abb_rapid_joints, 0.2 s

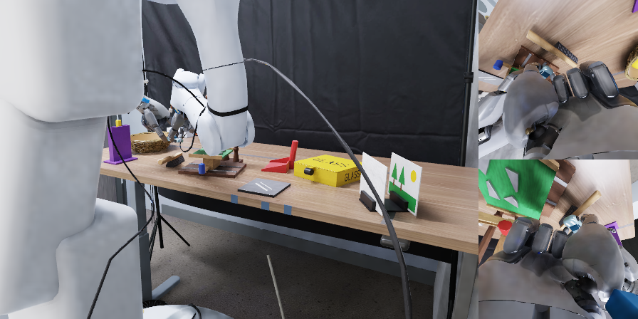R joints -48 -9 -53 -116 -75 -33 49, 414 184 112, -5 34 -94, -100 -9 2, 39, tips -48 -142 236, -45 -187 236, -20 -146 137, 1 -147 132, 19 -153 122. L joints 86 47 -9 -131 35 8 -40, 413 223 109, -4 -34 -94, 99 10 -8, 31, tips -35 150 233, -34 190 234, -8 146 136, 12 148 131, 31 154 121. Camera -554 -615 336, 85 48 -23, 50 -87 1
T_ROB_R: MoveAbsJ [-48.2,-9.2,-53.3,-116.3,-75.3,-32.5,48.7], vmax, fine, tool0;
T_ROB_R: g_MoveTo 39.2;
T_ROB_R: Set_thumb [-48.3,-141.8,236.5];
T_ROB_R: Set_index [-45.1,-187.1,236.2];
T_ROB_R: Set_middle [-20.3,-145.7,137.0];
T_ROB_R: Set_ring [0.6,-146.8,132.2];
T_ROB_R: Set_little [19.5,-153.4,121.9];
T_ROB_L: MoveAbsJ [85.8,46.5,-9.4,-131.5,35.2,8.0,-39.7], vmax, fine, tool0;
T_ROB_L: g_MoveTo 30.6;
T_ROB_L: Set_thumb [-34.7,150.2,232.6];
T_ROB_L: Set_index [-34.4,190.2,233.9];
T_ROB_L: Set_middle [-7.9,146.2,136.4];
T_ROB_L: Set_ring [12.5,147.8,130.5];
T_ROB_L: Set_little [31.0,153.5,120.7];

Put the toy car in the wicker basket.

T_ROB_R: MoveAbsJ [-48.4,-12.3,-51.7,-121.6,-75.2,-32.4,51.8], vmax, fine, tool0;
T_ROB_R: g_MoveTo 41.9;
T_ROB_R: Set_thumb [-48.2,-142.1,236.4];
T_ROB_R: Set_index [-44.9,-186.5,236.0];
T_ROB_L: g_MoveTo 0.0;
T_ROB_L: Set_thumb [-34.7,150.1,232.6];
T_ROB_L: Set_middle [-7.9,146.3,136.3];
